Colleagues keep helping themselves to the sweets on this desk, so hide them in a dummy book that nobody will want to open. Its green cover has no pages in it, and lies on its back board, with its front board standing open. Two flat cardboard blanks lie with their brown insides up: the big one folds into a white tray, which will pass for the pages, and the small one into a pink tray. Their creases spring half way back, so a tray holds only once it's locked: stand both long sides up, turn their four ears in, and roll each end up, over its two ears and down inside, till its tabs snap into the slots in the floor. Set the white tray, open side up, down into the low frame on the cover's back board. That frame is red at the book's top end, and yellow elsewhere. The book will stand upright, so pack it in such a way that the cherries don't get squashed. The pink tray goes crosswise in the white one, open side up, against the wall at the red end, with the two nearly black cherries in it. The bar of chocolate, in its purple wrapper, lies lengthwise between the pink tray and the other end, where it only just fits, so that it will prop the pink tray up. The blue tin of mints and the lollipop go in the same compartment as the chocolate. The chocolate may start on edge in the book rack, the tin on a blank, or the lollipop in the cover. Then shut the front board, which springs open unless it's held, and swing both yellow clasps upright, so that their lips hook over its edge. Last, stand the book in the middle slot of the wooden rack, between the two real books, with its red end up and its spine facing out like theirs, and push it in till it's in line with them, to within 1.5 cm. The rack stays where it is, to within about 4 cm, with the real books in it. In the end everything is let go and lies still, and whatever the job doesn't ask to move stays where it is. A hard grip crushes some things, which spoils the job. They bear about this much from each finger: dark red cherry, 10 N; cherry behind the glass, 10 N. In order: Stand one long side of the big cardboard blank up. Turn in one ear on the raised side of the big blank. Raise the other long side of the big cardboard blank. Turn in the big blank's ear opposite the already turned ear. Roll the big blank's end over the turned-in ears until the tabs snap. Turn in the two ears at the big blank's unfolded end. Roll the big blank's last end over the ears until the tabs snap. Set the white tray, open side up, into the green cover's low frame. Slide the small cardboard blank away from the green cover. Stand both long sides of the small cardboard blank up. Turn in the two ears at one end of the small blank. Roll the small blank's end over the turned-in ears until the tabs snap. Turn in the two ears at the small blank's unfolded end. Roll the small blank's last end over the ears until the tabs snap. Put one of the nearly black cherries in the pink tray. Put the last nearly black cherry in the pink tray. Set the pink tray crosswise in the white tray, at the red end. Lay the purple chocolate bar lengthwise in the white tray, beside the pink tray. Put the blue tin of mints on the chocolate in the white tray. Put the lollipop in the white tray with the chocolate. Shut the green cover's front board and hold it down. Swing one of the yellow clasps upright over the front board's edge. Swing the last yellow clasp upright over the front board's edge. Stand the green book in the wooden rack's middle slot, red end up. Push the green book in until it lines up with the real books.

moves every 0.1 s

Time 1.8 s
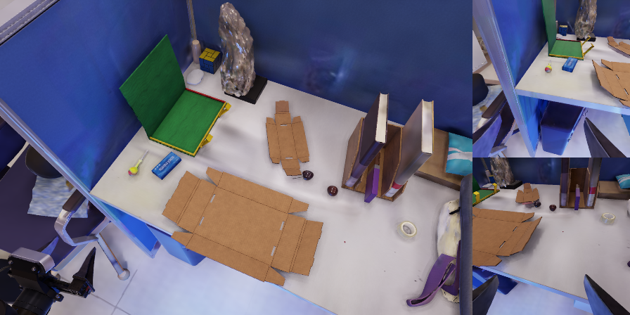C559 R553661257509534594599507488088 L417662293524524594597499476088

R491502513499493498462 L509498499502507504460
R481504527497485497462 L518496498504513509460
R475501535498480496476 L524493498506518511465
R474496538501480495495 L525490498507519511484
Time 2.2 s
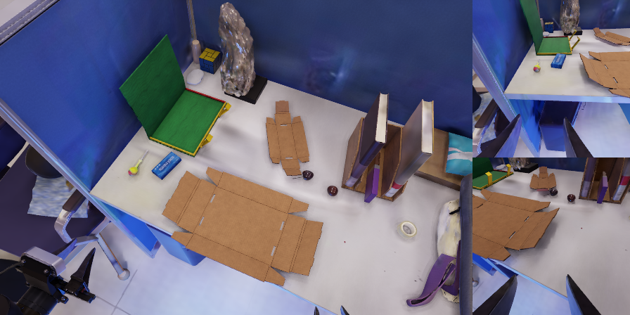C559 R546667265493543590600505505051 L422663293535526590592509461043

R475493539502480495500 L526488498509519511494
R475495538501480495500 L526488498510519511500
R474496537501479495500 L525490498510519511500
R474499536500479495500 L525492498509519511500
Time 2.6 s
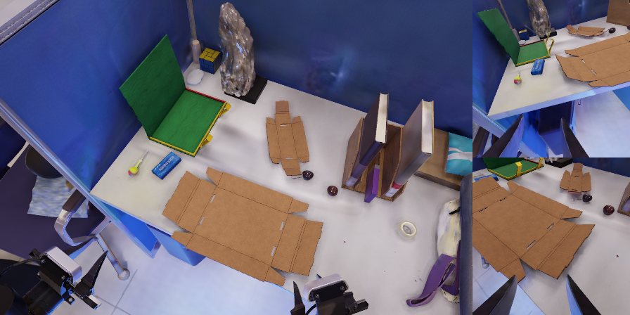C559 R536668278473547584595500530051 L431662292551526582578524443040

R474501536499479496500 L525495497509519511500
R474502535498479496500 L525496497509519511500
R473503534498479496500 L526497497509519511500
R473506532496479495500 L526498498509519511500
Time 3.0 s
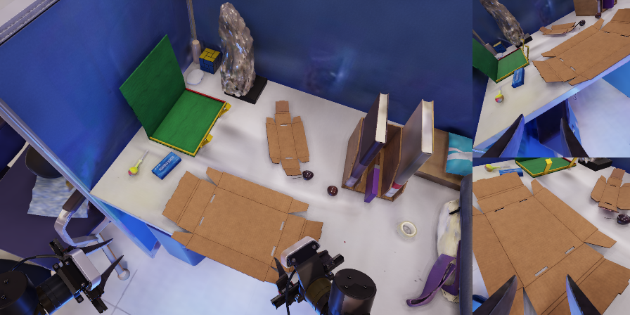C559 R528670290457551575586497551051 L439663292563530571561537430040

R473508530495479495500 L525500498509519510500
R473508529495479496500 L525501498509519510500
R474508528495479496500 L525501497509519510500
R474508528495479496500 L525501497509519511500
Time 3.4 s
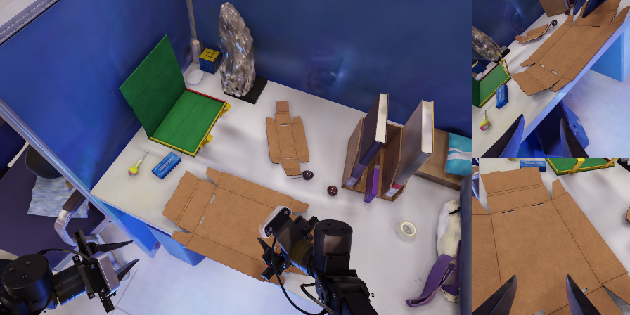C559 R517673305442559557568496573051 L448666291574537556534550421040

R474508527494479496500 L525502497508519511500
R473509527494479496500 L524504496508519511500
R475508523494480497500 L523507495507520511500
R478508518494482498500 L523507494506520511500
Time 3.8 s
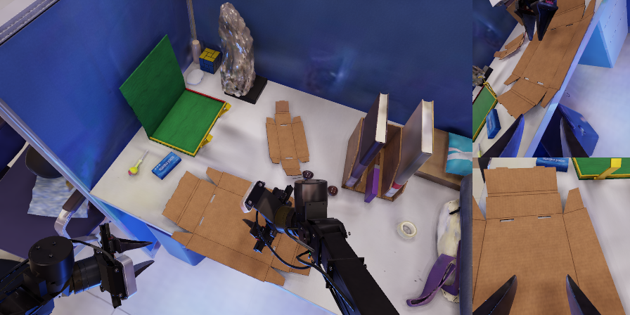C559 R508676317434565538548497588051 L457668291580545541508560420040

R485505510495487499500 L524507494506519511500
R490503504496491499500 L523508494506519511500
R494500500498495500500 L520508494505518510500
R496499498499498501500 L518506494505516509500
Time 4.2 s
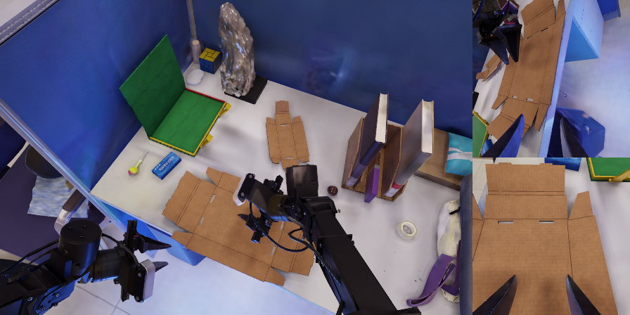C559 R506678320433568530540499592051 L465671290580554526482564425040

R497498497 L513504494503512506500
R497498497 L508503496502508504500
R497498498 L504501497501505502500
R497497498 L502500498
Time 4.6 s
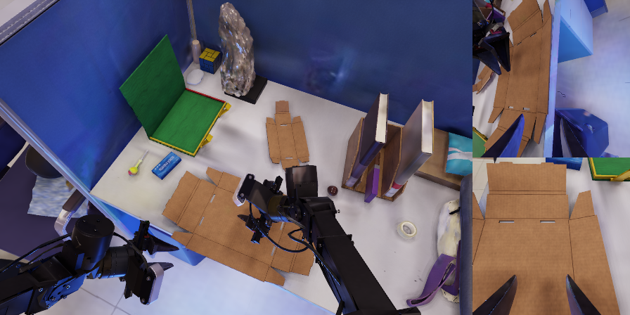C559 R505678320433568529539499592051 L468672290579558521472564429040

R497497499 L501499498
R498498499 L501499498
R499498499 L502499498
L502498498
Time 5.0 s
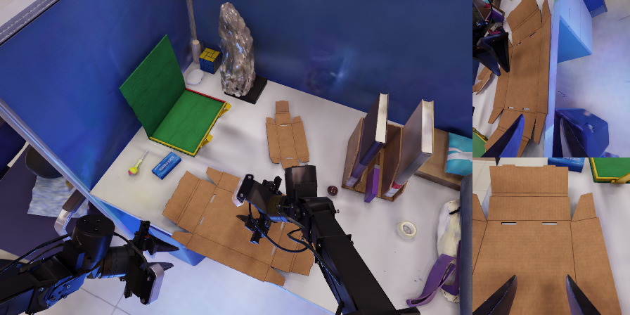C559 R505678319432567529539500592051 L468672290579558521471564429040

L501499498
hold
hold
hold
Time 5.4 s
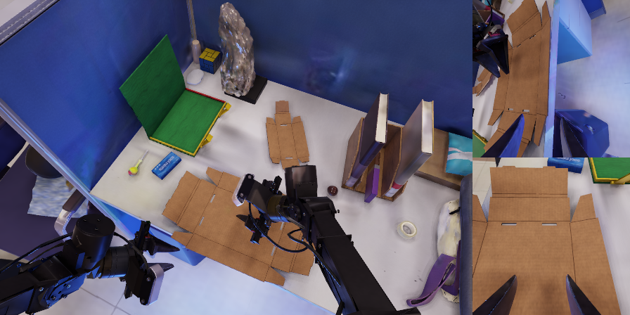C559 R505677319432567529539500592051 L468672289579557520471564429040

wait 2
R501512500 L507504501
R502524501 L514509503
R502532503 L517510506
R503535503 L518509508
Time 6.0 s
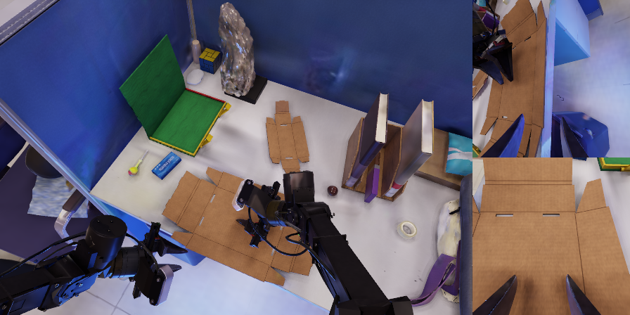C559 R505685319431567528539501592051 L473675289579558518469564429040

R502521503 L518509508
R503513502 L518509508
R505513500499501497500 L518509508
R505513500499501497500 L518509508
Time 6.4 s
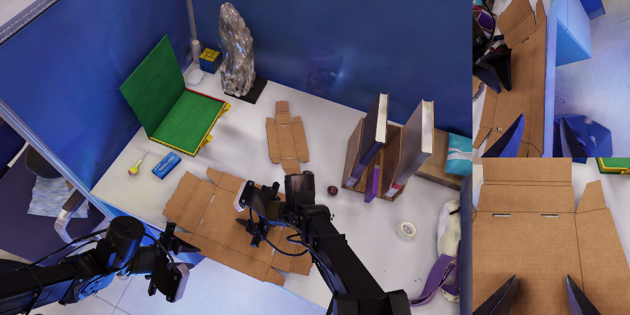C559 R504685320428564529537500593051 L480680291579558518469564429040

R505512499498502496500 L516507511
R505512499498502496500 L514505513
R505512499498502496500 L511502516
R505512499498502496500 L509500517
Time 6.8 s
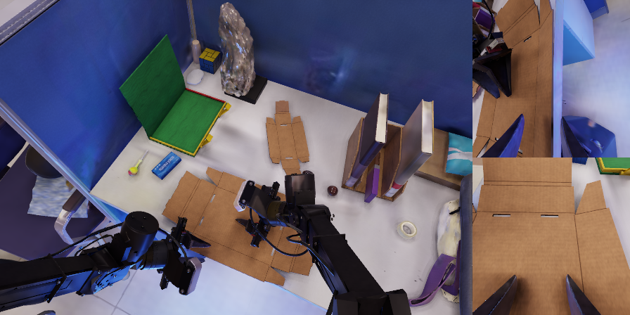C559 R504685320428563529537500593051 L485682295580558519470564429040

R505512499498502496500 L506494515500499499500
R505512499498502496500 L504491511499500500500
R505512499498502496500 L504489512493499503500
R505512499498501496500 L505490514488499505500
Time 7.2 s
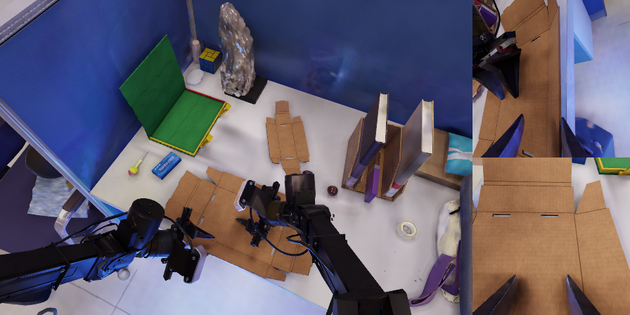C559 R504685320428563529538500593051 L487679299578560514468559426040

R504512498498501496500 L503497512484499508500
R504511498498501496500 L501504508481499509500
R504511498498501495500 L500507506480499510500
R505511498498501495500 L500507505480498510500
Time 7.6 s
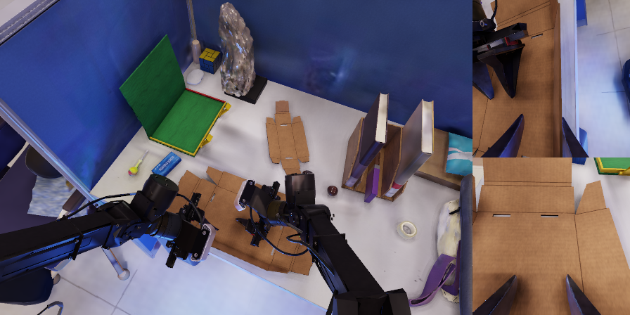C559 R504685320428563529538500593051 L488679302572569499463536414040

R505511498498501495500 L499507503480499510500
R504511498498501496500 L498507502480499510500
R504511498498501496500 L497507501480499510500
R505511498498501496500 L497507501480499510500
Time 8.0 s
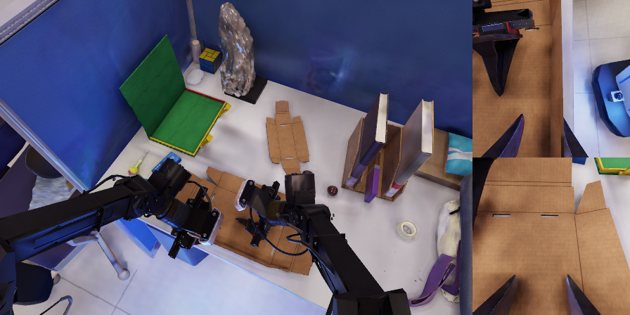C559 R504685320428563529538500593051 L489681304565574483461513409040

R505511498498501496500 L497505500487499507500
R504511498498501496500 L497502499494499503500
R504511498498501496500
R505511498498501496500
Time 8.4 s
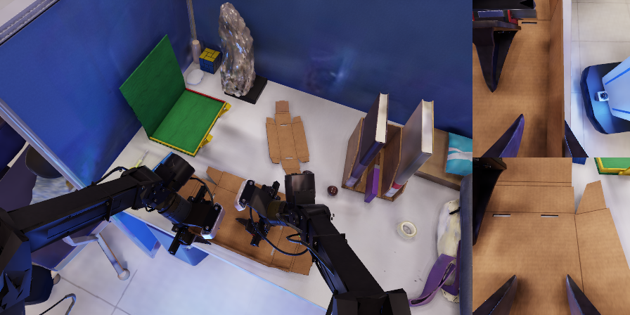C559 R504685320428563529538500593051 L488682304561575475461500408040

R504511498498501496500
R504511498498501496500
R504511498498501496500
R504511498498501496500
R504511498498501496460 L500500499500500500460
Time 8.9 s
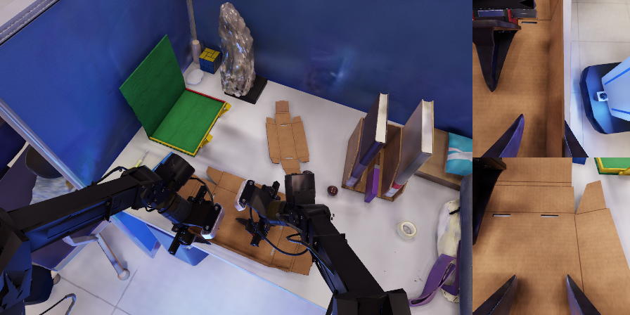C559 R504685320428563529538500593044 L488682304561575474462500408033

R504511498498501496460 L499500498501500500460
R505497498498502496463 L499501498501500500474
R506482498498502495482 L499501498501500500493
R506469497498502496500 L496502494
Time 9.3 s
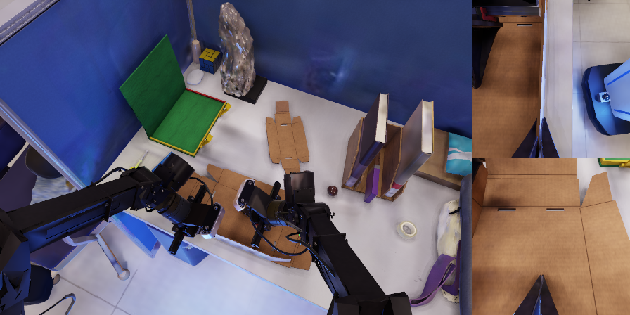C559 R506685319433569528540501592000 L488682304562574476462502408002

R501456497 L496502493
R500454488502505504500 L496502494
R502461476502510503500 L497501495
R501472479502510503500 L497501495
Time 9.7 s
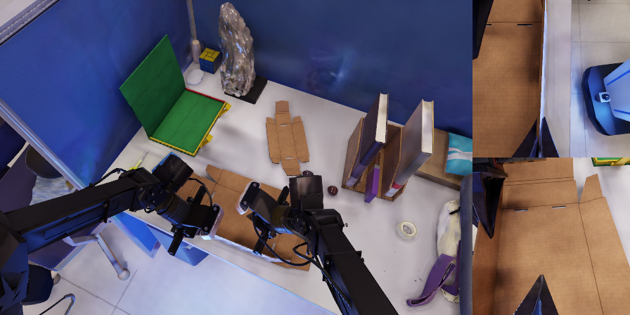C559 R509676313438572531546502589000 L488682304562574476462502408002

R500478480503511504500 L496501496499502502498
R502482474503513504500 L495500498499505502498
R501482477503512504500 L496500500500506501498
R501481479504512503500 L496501501500508501498
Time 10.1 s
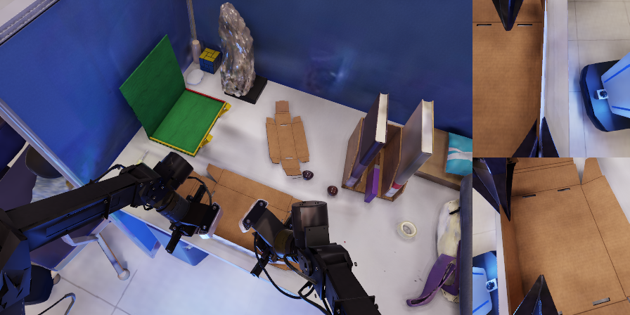C559 R512674300447574541562502578000 L487682304560575473458501409002

R503482474503514503500 L496502501499509501498
R502483477503512504500 L496502500499508501498
R502483477503512504500 L495503499499509501498
R502485474502514503500 L495502500500510501498
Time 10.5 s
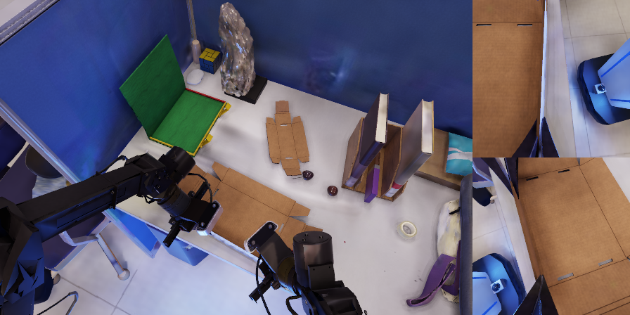C559 R515673288457576549575500566000 L486682306557575467449501414002

R501485476502512503500 L495503500499509501498
R501486476502513504500 L496505498499506501498
R502487475502513504500 L497507497499503500498
R501487476502512503500 L498507497
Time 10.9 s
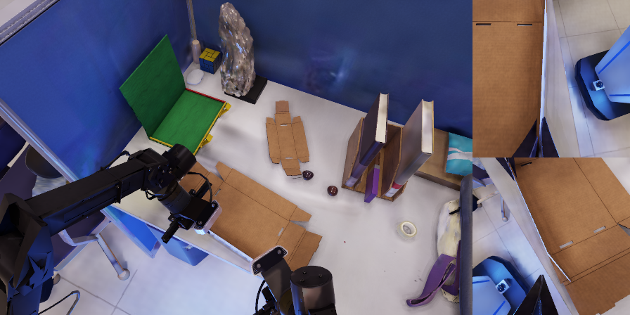C559 R518672277468577555586499551000 L485682306556574463445501417002

R498489488502507504500 L498507498
R497490490501505504500 L498506498
R497490489501505504500 L498506498
R497490488502505504500 L498506498
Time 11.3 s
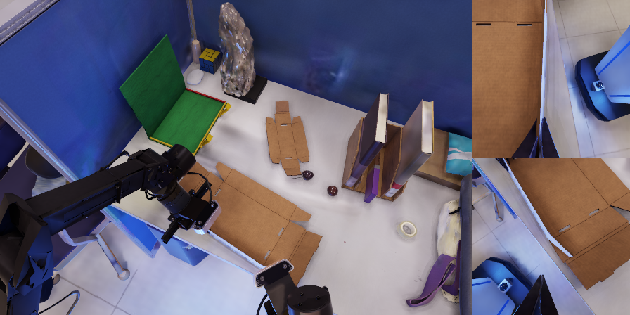C559 R520671271474578557590498543000 L485682306556574463445501417002

R497491491502504504500 L498506499
R496491494502503504500 L498506498
R495491495502502505500 L498506499
R495491495502502505500 L498506499
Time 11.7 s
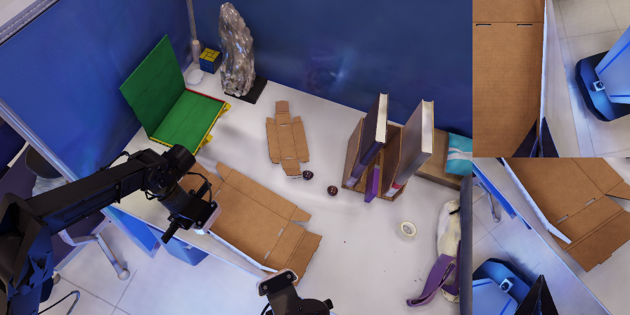C559 R521671268478578558592498538000 L485682306556574463445501417002

R495491496502502504500 L498506499
R495491496502502504500 L498506499
R494492498502501504500 L498505499
R493492501502499505500 L498505499
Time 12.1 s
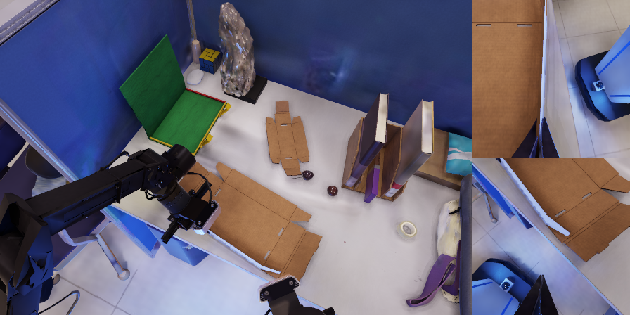C559 R522671266481578559594497535000 L485682306556574463444501417002

R493492503502499505500 L498505499
R493491503502498505500 L498505499
R492491503502498505500 L498505499
R492491503503498505500 L498505499
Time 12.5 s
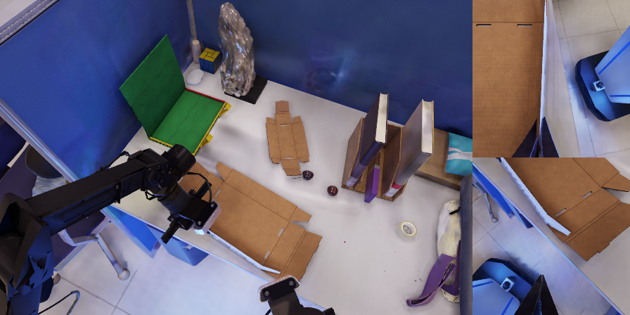C559 R522671265480578559594498535000 L485682306556574463444501417002

R493492503503498504500 L498505499
R496494503502499503500 L498505499
R498496502 L498506499
R499497502 L498505499
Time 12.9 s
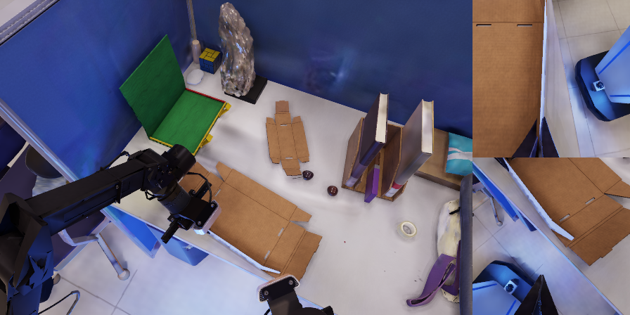C559 R520669266477577560593500536000 L485682306556574463444501417002

L498505499
L498505499
L498505499
R497511510 L498505499
R495521521500499500500 L498505499
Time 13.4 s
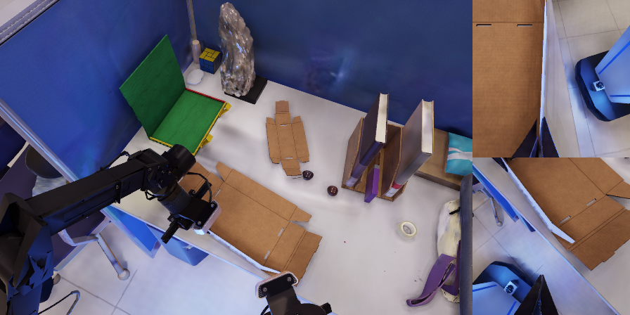C559 R519671268477577559593501536000 L485682306556574463444501417002

R496517517 L498505499
R497515519501498500500 L498506499
R497519524501497499500 L498506499
R505514527 L498505499
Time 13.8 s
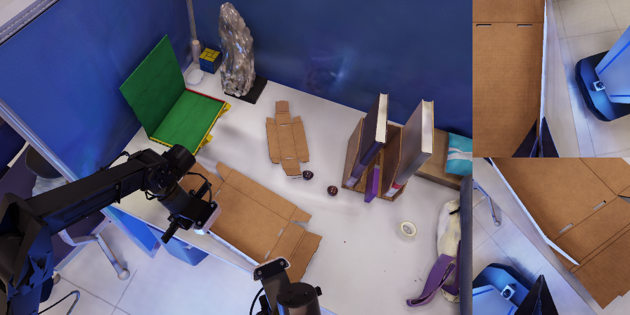C559 R519679276476578558593501537000 L485682306556574463444501417002

R511503528 L498505499
R512498527 L498505499
R509499524 L498505499
R501500521 L498505499
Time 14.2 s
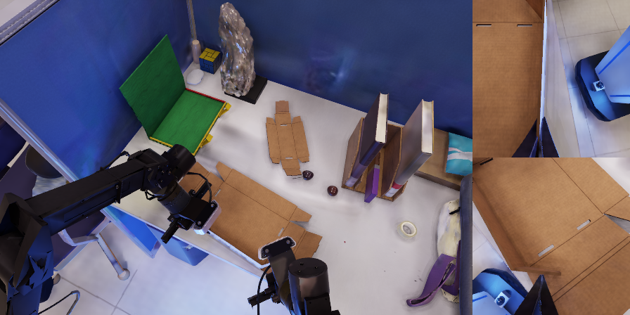C559 R522679286476577559593501537000 L485682306556574463444501417002

R494500520 L498505499
R502485515501491499500 L498505499
R515470511501484499500 L498505499
R518477517500480499500 L498505499
